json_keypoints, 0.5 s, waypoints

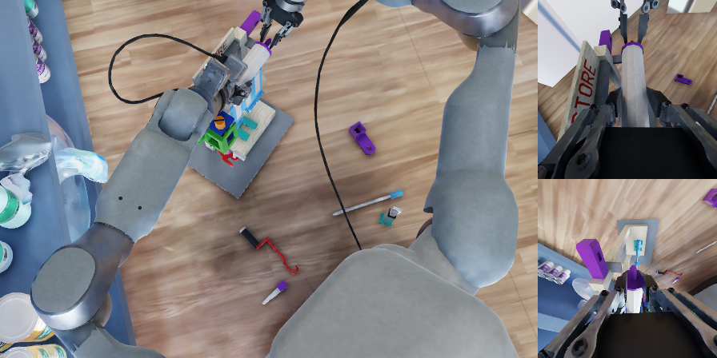R 555 -405 364, 8 42 -91, -97 -17 -16, 22. L 538 -306 365, 21 -66 -72, -98 -17 -14, 43. Camera 116 44 1433, 19 -20 -96, -72 -69 0
{"right": {"points": [545.6, -455.5, 472.6, 575.7, -401.9, 367.4, 534.7, -409.1, 360.4]}, "left": {"points": [512.5, -226.9, 451.3, 507.4, -311.7, 360.9, 569.1, -301.1, 369.5]}}

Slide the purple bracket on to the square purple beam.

{"right": {"points": [543.0, -466.6, 495.0, 590.4, -410.4, 392.5, 514.9, -423.5, 379.8]}, "left": {"points": [512.6, -227.0, 451.6, 528.5, -308.2, 364.1, 548.0, -304.9, 366.8]}}
